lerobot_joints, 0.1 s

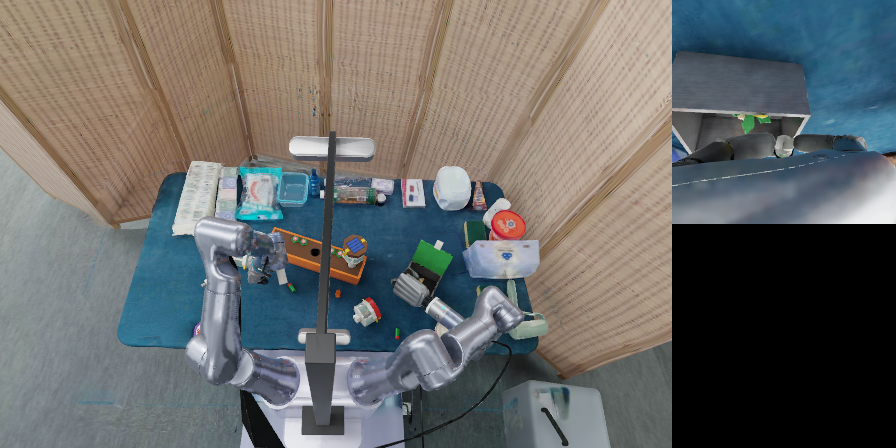R joints 34 -82 -20 -73 -99 83 -62, 357 -270 80, 57 -13 -81, 32 95 6, 15, tips -10 102 113, -23 124 133, -28 82 85, -45 82 78, -63 85 73. L joints -119 -59 22 -106 -118 36 17, 368 154 164, 50 -60 -62, 9 75 -66, 25, tips -5 93 119, 14 120 146, 16 84 79, 34 89 74, 51 88 66. Camera -188 -7 1331, 52 -1 -85, 2 -100 3
{"right_j1.pos": 33.9, "right_j2.pos": -81.9, "right_j3.pos": -20.1, "right_j4.pos": -73.2, "right_j5.pos": -99.1, "right_j6.pos": 83.0, "right_j7.pos": -61.9, "right_grip.pos": 14, "right_thumb_x.pos": -9.8, "right_thumb_y.pos": 101.9, "right_thumb_z.pos": 112.7, "right_index_x.pos": -23.2, "right_index_y.pos": 123.6, "right_index_z.pos": 132.8, "right_middle_x.pos": -28.2, "right_middle_y.pos": 81.6, "right_middle_z.pos": 85.3, "right_ring_x.pos": -45.0, "right_ring_y.pos": 82.3, "right_ring_z.pos": 77.6, "right_little_x.pos": -63.1, "right_little_y.pos": 85.0, "right_little_z.pos": 72.5, "left_j1.pos": -119.2, "left_j2.pos": -59.2, "left_j3.pos": 22.0, "left_j4.pos": -105.5, "left_j5.pos": -117.7, "left_j6.pos": 36.1, "left_j7.pos": 17.0, "left_grip.pos": 24, "left_thumb_x.pos": -4.9, "left_thumb_y.pos": 92.6, "left_thumb_z.pos": 119.1, "left_index_x.pos": 14.3, "left_index_y.pos": 120.0, "left_index_z.pos": 146.2, "left_middle_x.pos": 16.2, "left_middle_y.pos": 84.1, "left_middle_z.pos": 79.1, "left_ring_x.pos": 34.1, "left_ring_y.pos": 89.4, "left_ring_z.pos": 73.5, "left_little_x.pos": 51.4, "left_little_y.pos": 87.6, "left_little_z.pos": 66.3}

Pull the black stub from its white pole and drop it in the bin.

{"right_j1.pos": 33.6, "right_j2.pos": -79.5, "right_j3.pos": -19.4, "right_j4.pos": -76.6, "right_j5.pos": -95.5, "right_j6.pos": 80.9, "right_j7.pos": -57.1, "right_grip.pos": 0, "right_thumb_x.pos": -9.9, "right_thumb_y.pos": 101.9, "right_thumb_z.pos": 112.7, "right_index_x.pos": -23.2, "right_index_y.pos": 123.4, "right_index_z.pos": 132.8, "right_middle_x.pos": -28.2, "right_middle_y.pos": 81.6, "right_middle_z.pos": 85.3, "right_ring_x.pos": -45.0, "right_ring_y.pos": 82.3, "right_ring_z.pos": 77.6, "right_little_x.pos": -63.1, "right_little_y.pos": 85.0, "right_little_z.pos": 72.5, "left_j1.pos": -115.7, "left_j2.pos": -57.3, "left_j3.pos": 17.9, "left_j4.pos": -103.4, "left_j5.pos": -121.2, "left_j6.pos": 38.2, "left_j7.pos": 22.1, "left_grip.pos": 0, "left_thumb_x.pos": -4.8, "left_thumb_y.pos": 92.4, "left_thumb_z.pos": 119.3, "left_index_x.pos": 14.3, "left_index_y.pos": 119.5, "left_index_z.pos": 146.1, "left_middle_x.pos": 16.2, "left_middle_y.pos": 84.1, "left_middle_z.pos": 79.1, "left_ring_x.pos": 34.1, "left_ring_y.pos": 89.4, "left_ring_z.pos": 73.5, "left_little_x.pos": 51.4, "left_little_y.pos": 87.6, "left_little_z.pos": 66.3}
